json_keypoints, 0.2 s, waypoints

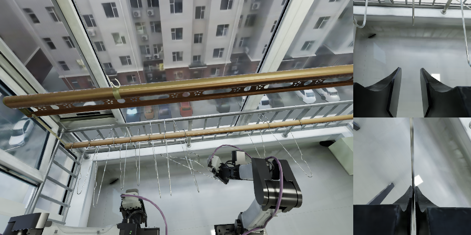R 266 -263 -46, 34 59 -74, 87 -49 1, 3. L 129 115 76, 87 5 -49, 6 -100 1, 29. Camera -41 -64 859, 63 -1 -78, -5 -100 -3
{"right": {"points": [225.6, -333.1, 42.1, 256.4, -257.1, -46.3, 276.0, -268.3, -46.2]}, "left": {"points": [25.3, 109.3, 135.6, 131.0, 90.9, 76.4, 127.8, 140.0, 75.9]}}

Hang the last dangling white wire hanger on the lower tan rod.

{"right": {"points": [223.5, -332.0, 42.9, 254.2, -255.5, -44.8, 271.6, -265.2, -45.0]}, "left": {"points": [25.3, 109.4, 135.4, 131.1, 90.6, 76.4, 127.9, 140.6, 76.0]}}
